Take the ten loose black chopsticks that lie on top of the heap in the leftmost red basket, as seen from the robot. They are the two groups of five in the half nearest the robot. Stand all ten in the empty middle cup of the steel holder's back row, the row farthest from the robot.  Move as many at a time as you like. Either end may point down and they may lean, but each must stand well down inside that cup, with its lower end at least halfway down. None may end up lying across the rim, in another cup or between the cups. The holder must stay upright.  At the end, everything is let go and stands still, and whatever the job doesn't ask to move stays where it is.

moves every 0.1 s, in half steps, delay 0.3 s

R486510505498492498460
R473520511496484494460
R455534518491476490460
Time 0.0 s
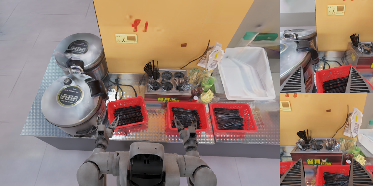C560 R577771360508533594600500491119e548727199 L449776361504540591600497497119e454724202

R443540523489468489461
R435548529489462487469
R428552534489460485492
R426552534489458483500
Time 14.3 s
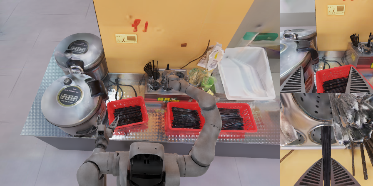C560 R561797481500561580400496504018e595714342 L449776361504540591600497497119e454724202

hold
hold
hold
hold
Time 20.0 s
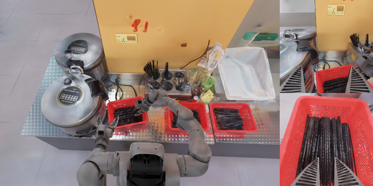C560 R489850401450586497482493598035e564743334 L449776361504540591600497497119e454724202

R500512496e453502490
R498508498e462500492
R499516486
R500512492
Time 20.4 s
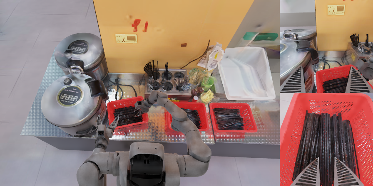C560 R489853402450587498482493598035e556744332 L449776361504540591600497497119e454724202

R500506498500498500494
R500506500500498500494e504500502
R502504502500498500488e510500501
R500500500500500500500
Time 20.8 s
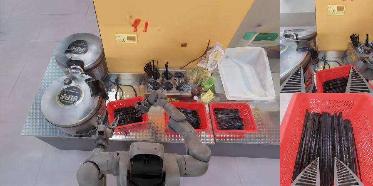C560 R489855400450587497482493598035e550745331 L449776361504540591600497497119e454724202

R500500500500500500504
R502500498500500500507
R504498500500500500505
R502500500
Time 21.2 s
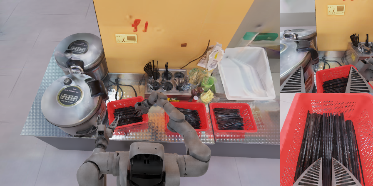C560 R488855399449586496482494598022e550745331 L449776361504540591600497497119e454724202

R500502500
R500502500500500500494
R500502502500500500494
R500502502500500500488
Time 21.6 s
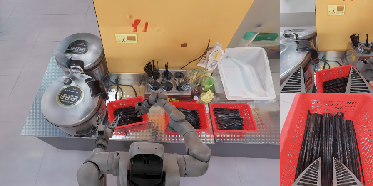C560 R489855399449586496482494598027e551745331 L449776361504540591600497497119e454724202

R498500502500500500489
R498500502500498500489
R498500502502498500490
R500500502502498500494
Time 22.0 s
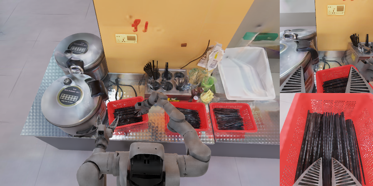C560 R489855399449586496483495598020e551745331 L449776361504540591600497497119e454724202

R502500502500500500494
R502492502500500500494
R502484502500500500504
R500460502
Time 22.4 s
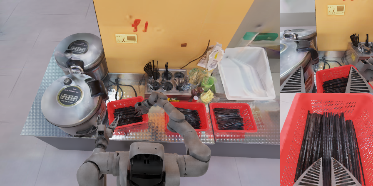C560 R488855399449586496482494598019e551745331 L449776361504540591600497497119e454724202

R500442504e629504509
R508430502e621496510
R514428501e589486509
R510444503
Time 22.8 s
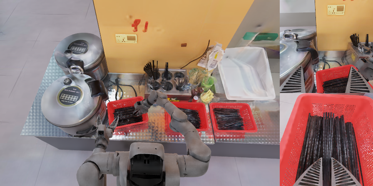C560 R488853399449586495481495598019e554745331 L449776361504540591600497497119e454724202

R506462504
R502478502
R500488502
R500494502
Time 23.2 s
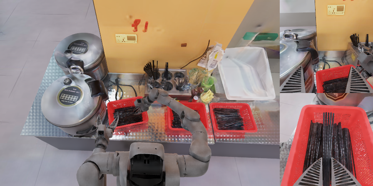C560 R489841398449586496482494598019e572744333 L449776361504540591600497497119e454724202

R498494502
R498494502
hold
hold
hold
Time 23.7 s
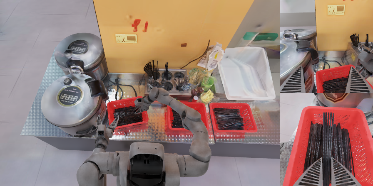C560 R489839399449586496482494598019e573743333 L449776361504540591600497497119e454724202

hold
R504478502502498498500
R510456503504496496500
R521428511510492491500
R531412518515490487500
R548400530521486483500
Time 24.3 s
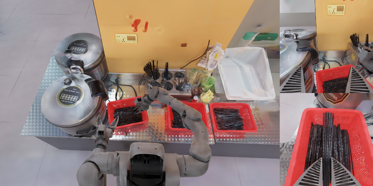C560 R489836399450586496481494598019e575741334 L449776361504540591600497497119e454724202

R558396537525482479500
R566396547529480474500
R571396550533478474500
R573396552533476474500e547406522
